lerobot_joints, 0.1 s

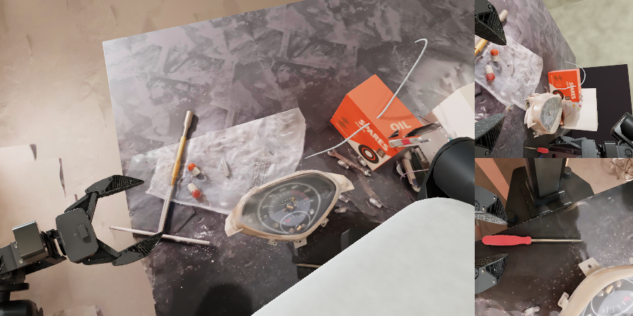R joints -77 -69 108 -154 -105 63 -43, 102 -173 43, -4 17 -98, 92 -37 -10, 43. L joints 21 42 5 -108 25 -7 -70, 318 165 111, 16 -96 -25, -99 -14 -7, 92. Camera 170 60 783, 27 -8 -96, -28 -96 0
{"right_j1.pos": -76.7, "right_j2.pos": -69.3, "right_j3.pos": 107.8, "right_j4.pos": -153.9, "right_j5.pos": -105.4, "right_j6.pos": 62.6, "right_j7.pos": -43.0, "right_grip.pos": 47, "left_j1.pos": 20.8, "left_j2.pos": 42.2, "left_j3.pos": 5.2, "left_j4.pos": -107.9, "left_j5.pos": 24.8, "left_j6.pos": -6.9, "left_j7.pos": -70.2, "left_grip.pos": 100}

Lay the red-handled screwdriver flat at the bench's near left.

{"right_j1.pos": -75.0, "right_j2.pos": -68.2, "right_j3.pos": 108.7, "right_j4.pos": -152.6, "right_j5.pos": -103.2, "right_j6.pos": 61.9, "right_j7.pos": -43.1, "right_grip.pos": 42, "left_j1.pos": 20.8, "left_j2.pos": 42.2, "left_j3.pos": 5.2, "left_j4.pos": -107.9, "left_j5.pos": 24.8, "left_j6.pos": -6.9, "left_j7.pos": -70.2, "left_grip.pos": 100}
